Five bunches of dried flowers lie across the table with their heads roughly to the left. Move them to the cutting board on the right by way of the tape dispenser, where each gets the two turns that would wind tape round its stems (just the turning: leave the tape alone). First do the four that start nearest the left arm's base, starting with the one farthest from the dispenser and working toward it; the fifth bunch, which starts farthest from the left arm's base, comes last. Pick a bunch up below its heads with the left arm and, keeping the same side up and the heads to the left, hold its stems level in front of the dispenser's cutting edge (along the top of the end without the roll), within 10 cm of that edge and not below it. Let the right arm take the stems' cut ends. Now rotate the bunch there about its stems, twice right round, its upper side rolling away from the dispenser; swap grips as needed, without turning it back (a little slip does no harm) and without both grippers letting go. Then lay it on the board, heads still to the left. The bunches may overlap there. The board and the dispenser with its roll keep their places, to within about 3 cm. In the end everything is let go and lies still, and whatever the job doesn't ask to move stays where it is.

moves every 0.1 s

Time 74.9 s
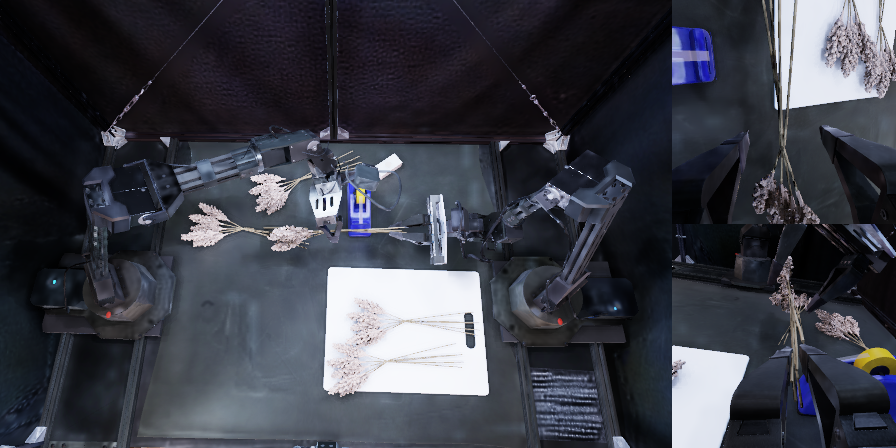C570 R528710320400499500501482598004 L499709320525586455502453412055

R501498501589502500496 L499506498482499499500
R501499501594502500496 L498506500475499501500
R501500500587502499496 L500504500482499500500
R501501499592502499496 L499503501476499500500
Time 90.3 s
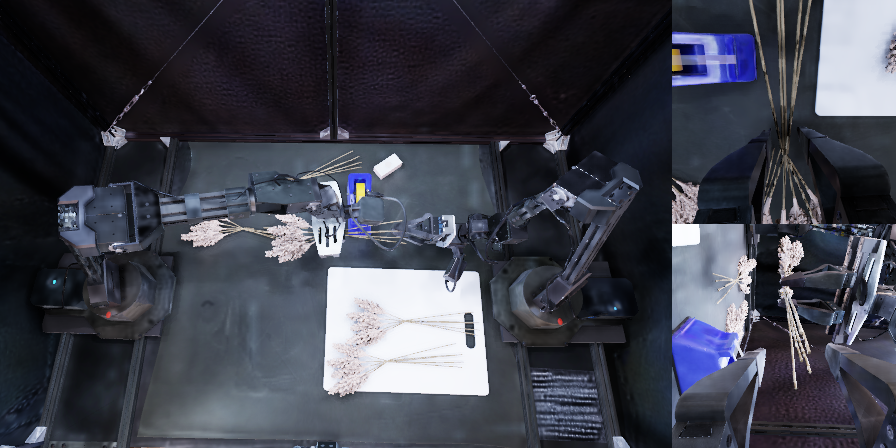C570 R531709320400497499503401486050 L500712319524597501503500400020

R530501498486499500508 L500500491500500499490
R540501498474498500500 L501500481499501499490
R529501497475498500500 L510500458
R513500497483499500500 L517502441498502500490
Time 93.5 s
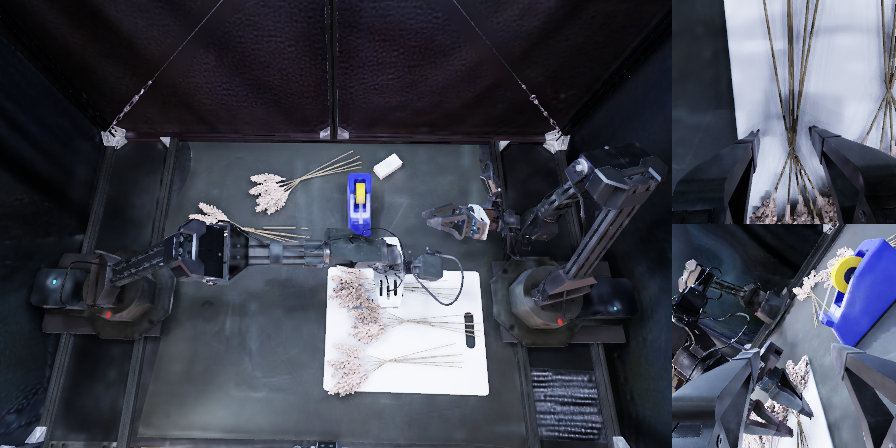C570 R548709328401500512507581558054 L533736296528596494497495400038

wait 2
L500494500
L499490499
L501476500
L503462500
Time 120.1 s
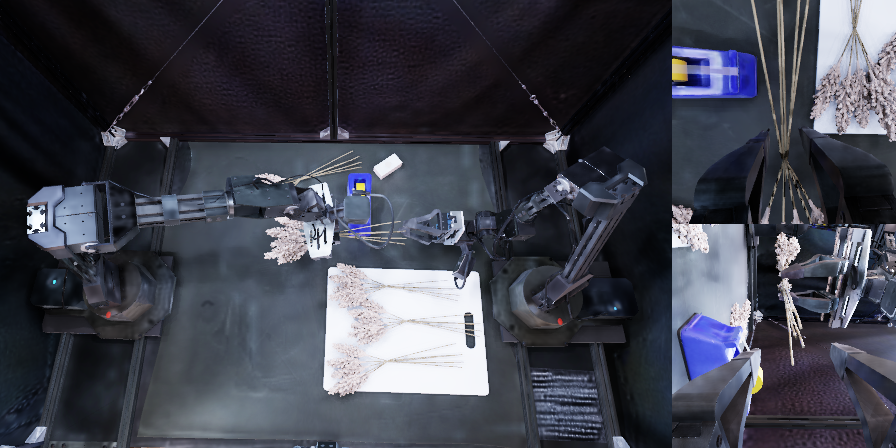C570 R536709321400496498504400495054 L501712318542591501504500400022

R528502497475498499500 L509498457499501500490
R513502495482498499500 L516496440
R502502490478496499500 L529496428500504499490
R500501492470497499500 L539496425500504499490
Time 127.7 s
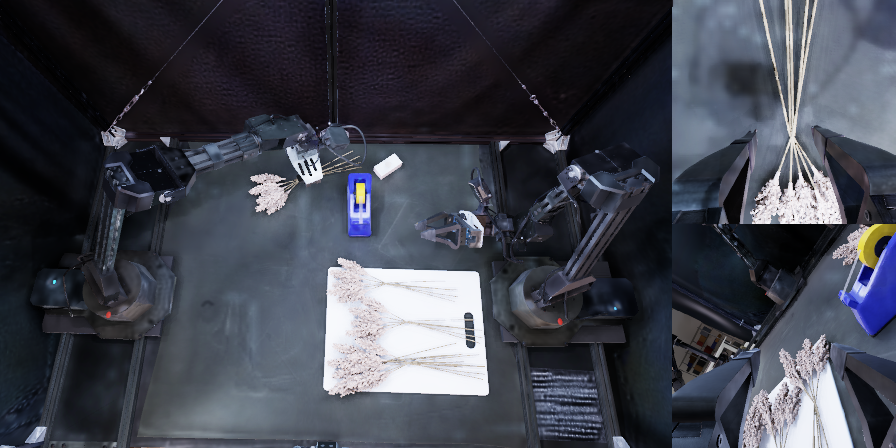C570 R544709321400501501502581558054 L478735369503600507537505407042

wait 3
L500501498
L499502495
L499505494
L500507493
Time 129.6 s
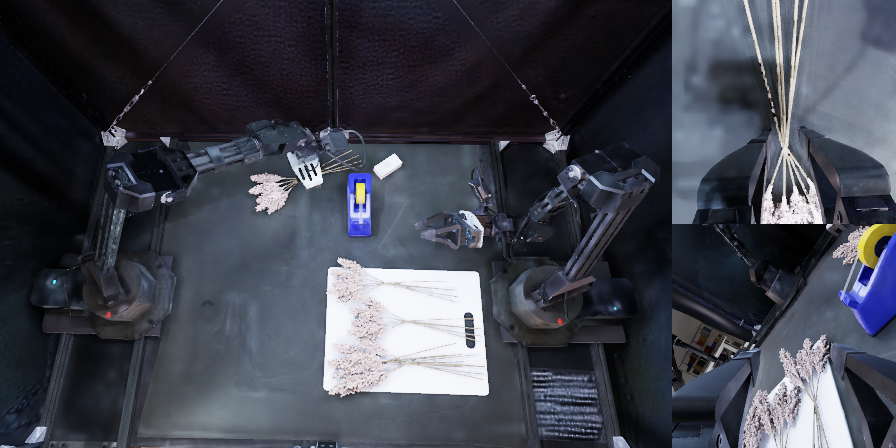C570 R544709321400501501502581558054 L479739368505600508538505407020

L499504497500500501481
L498505498500500501481
L497494498
L498482498
L499456497
L501430498500501500490
L508410492499505497490
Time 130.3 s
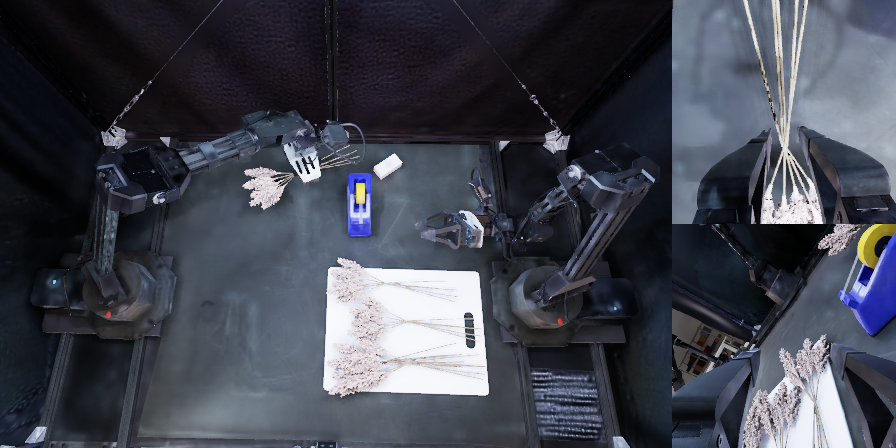C570 R544709321400501501502581558054 L477726367501600505537504407020

L512405483498508497490
L523430456496512497490
L533455432495515496490
L540483417494518496490
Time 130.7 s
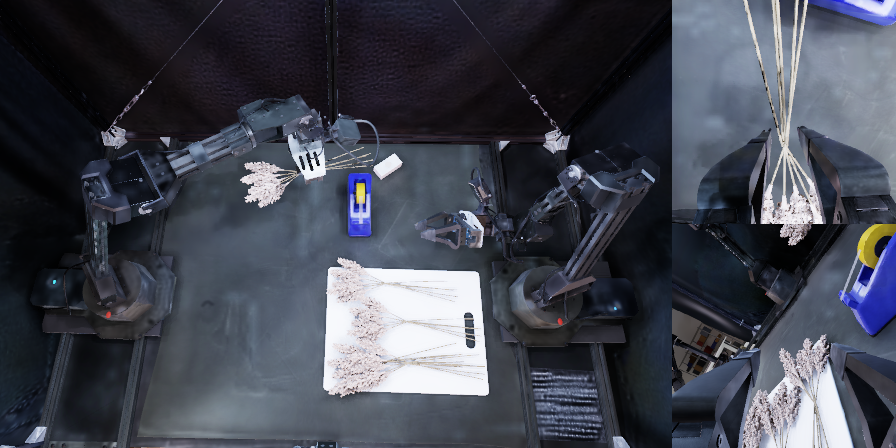C570 R544709321400501501502581558054 L484707352503600499525498403020

L540498414494518496490
L534504425494516497490
L527509436494514498490
L519509453495511499490
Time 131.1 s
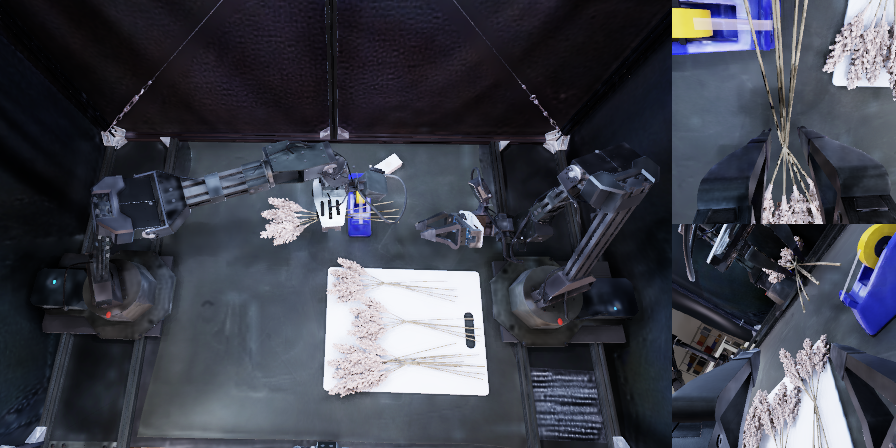C570 R544709321400501501502581558054 L496709327505599491506490401020

L514506468496508499490
L509501483498504499490
L506498493
L504496497
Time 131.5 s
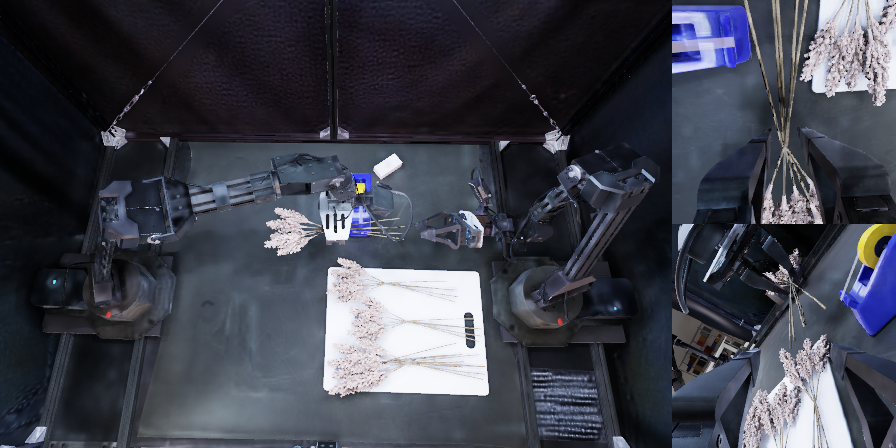C570 R544709321400501501502581558054 L498711322505599488501488401020

L503496497
L503496497
L503496497
L502497497
L502498498
hold
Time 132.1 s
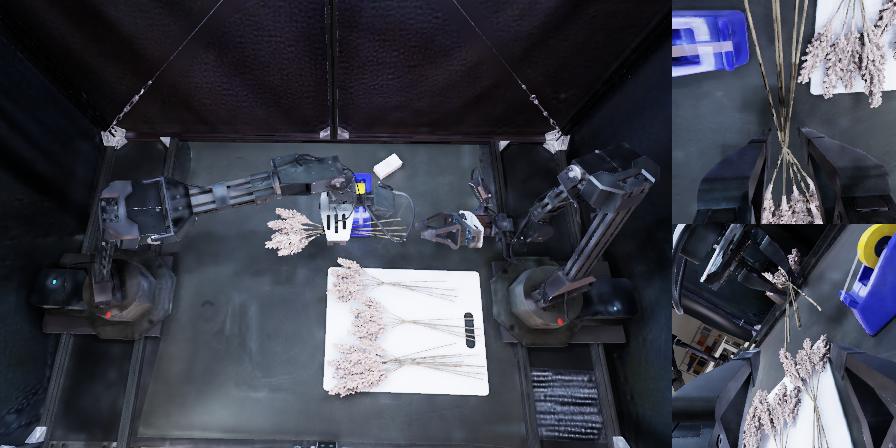C570 R544709321400501501502581558054 L499710321505599488501488401020

hold
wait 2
R484502503478499502500
R468502506457497503500
R459501503450496503491
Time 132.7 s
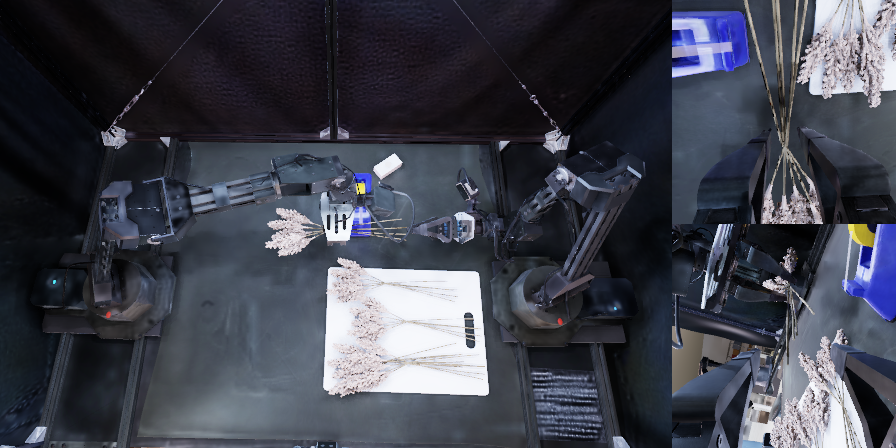C570 R539710321400500500500594534054 L499710321505599488501488401020

R459500503454498501491
R472499503472499500485
R484499504489500500489
R494499506498502501486
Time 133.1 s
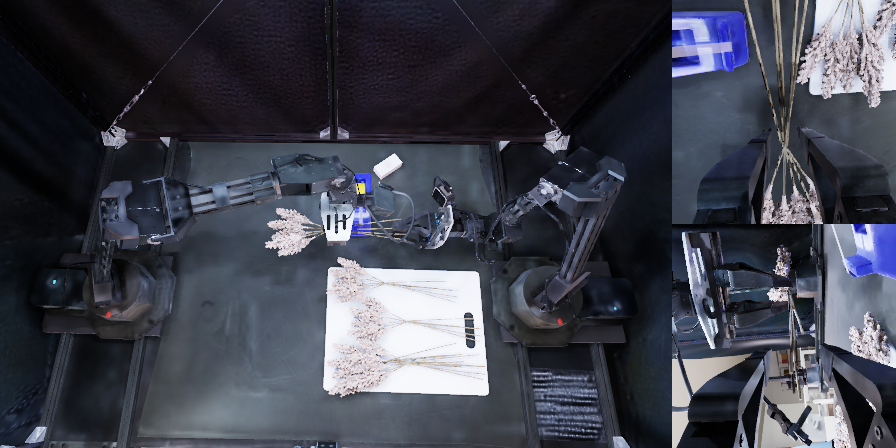C570 R529710320400499498499600492035 L499710321505599488501488401020

R497498506500501501491
R498499503500500501495
R498498503
R498498504501501501472
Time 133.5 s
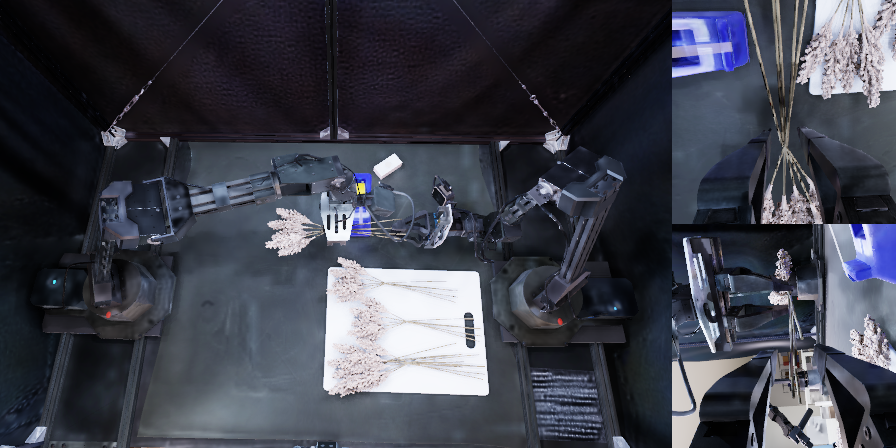C570 R529710321400499498499600492021 L499710321505599488501488401020

R499499502501500501472
R499499501501500500486
hold
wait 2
L500500500500500500537
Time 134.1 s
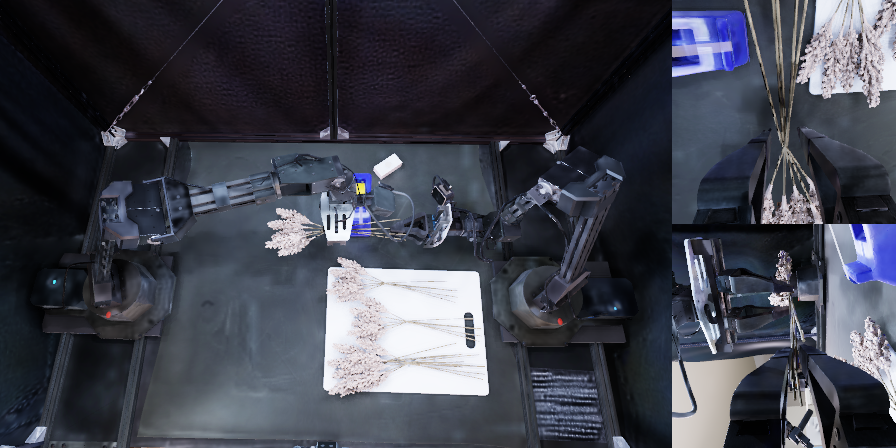C570 R528710321400499499499600492004 L499710321505599488501488401023

R500499501503500500496 L500500499500501499537
R500499501510500501496 L500500500500500499529
R500499500518500501496 L499501500500500500509
R500499500555502501496 L497502497484496491500
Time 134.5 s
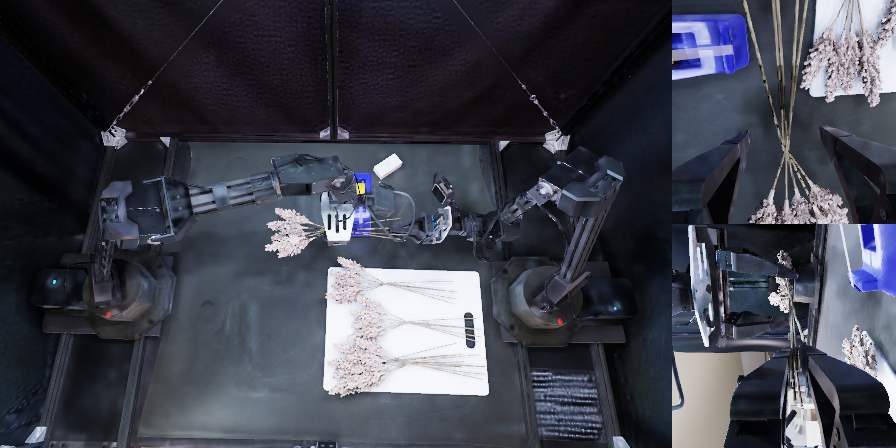C570 R528710321400499498499600504004 L500710321506599488501488401055

R500500500575502501496 L497502498484496491500
R501499501592503502496 L496499505475489485500
R501500502588503502496 L496497505481492489500
R501500502595503502496 L497497505475493492500
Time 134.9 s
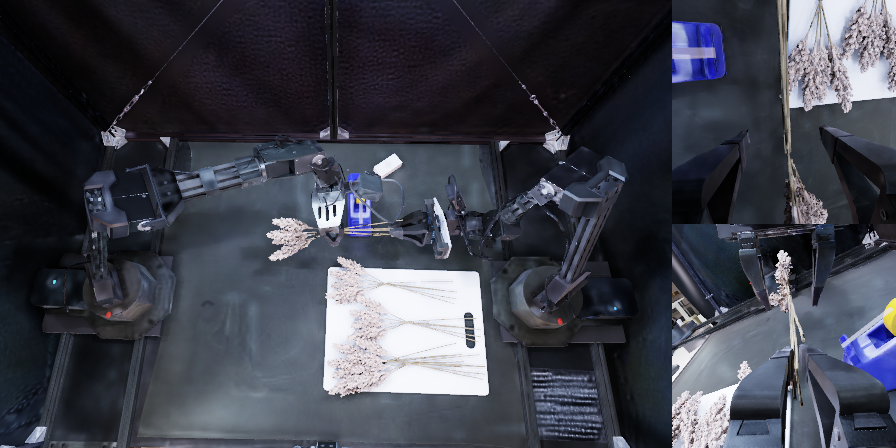C570 R528710321400498499498526596004 L499712319522590462503461408055

R501499502588503502496 L499497502483496496500
R501499502593503501496 L498500499476497497500
R501500502587503501496 L498502500482498498500
R501500501592503501496 L498502503476497499500
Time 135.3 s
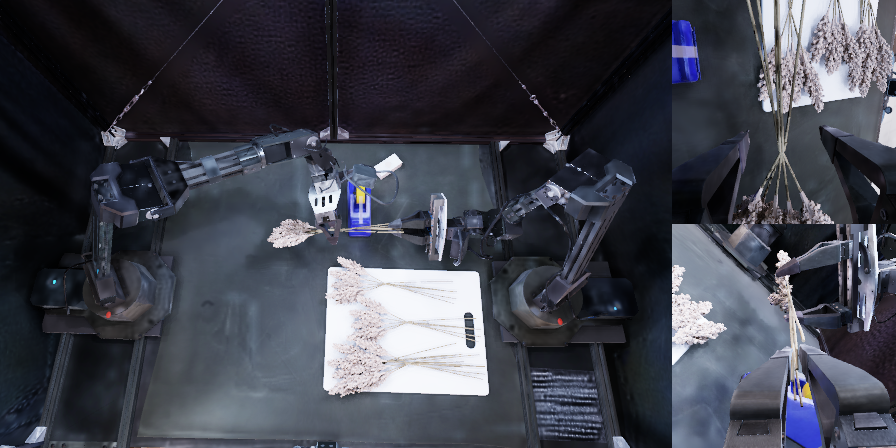C570 R528710322400497498501417556004 L499711318526577442503440420055

R502500500586503501496 L500499504483498499500
R502501499591503501496 L499499503476498500500
R502502498586503501496 L501497502483499499500
R502503496560502500496 L500499503490499499485
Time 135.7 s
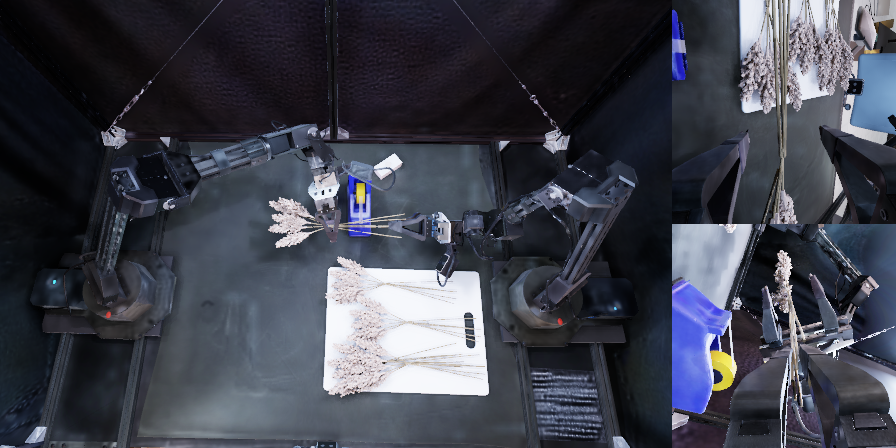C570 R528709323400497498503416446004 L498712318527563427505424435052

R502502495536501500496 L501497505497499498486
R502504496515500499496 L501498503499500499460
R502503496503500500496 L500499504499500499460
R502503496 L500499504499499499472
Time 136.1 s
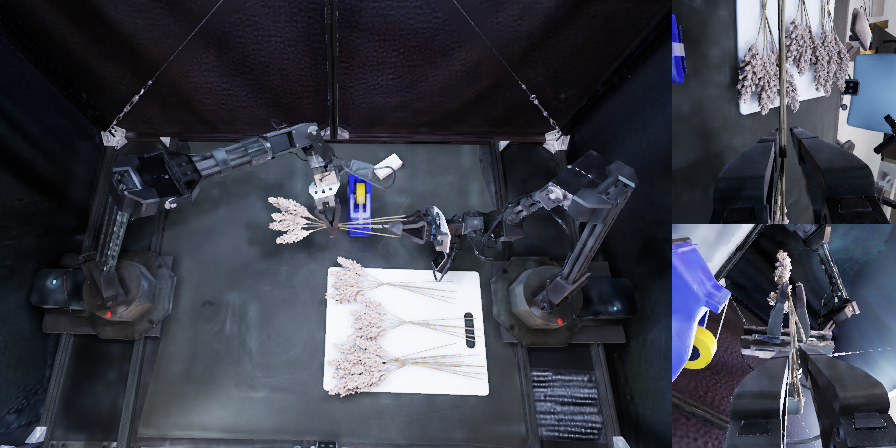C570 R528709322400497498503431428004 L499711318527562426504423436008

R502504496497500499496 L500499504499499499492
R502504496497500499496 L500500504
R502504496497499499496 L499500503
R501503496 L500499503
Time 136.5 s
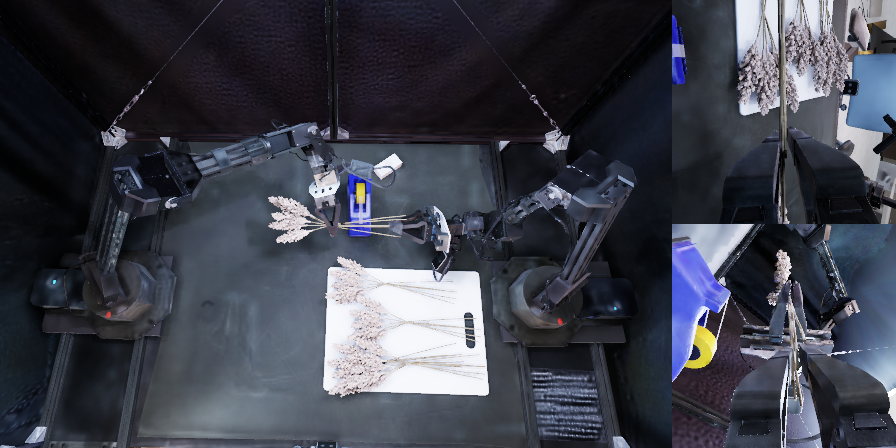C570 R528709322400497499503431428004 L499711318527561426503423437001

R501504497498499499540 L500500503
R502503497498500499540 L499500503
R509502499498500499540
R516500500498500500521 L500499495
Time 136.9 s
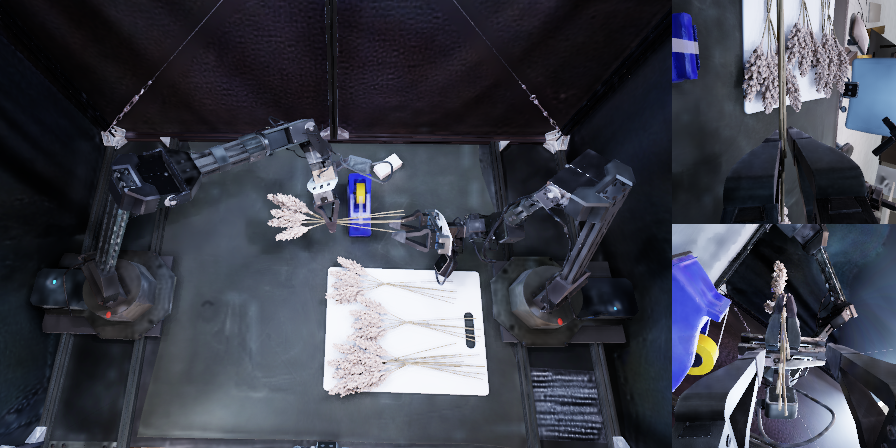C570 R529710320400498497503429429047 L498711320529561426504422437001

R531500504485501500508 L500500494503502500500
R541499506473501500500 L501500495504501500500
R530499505440500499500 L500500496516502500500
R514498503412499499500 L499498498527502500500
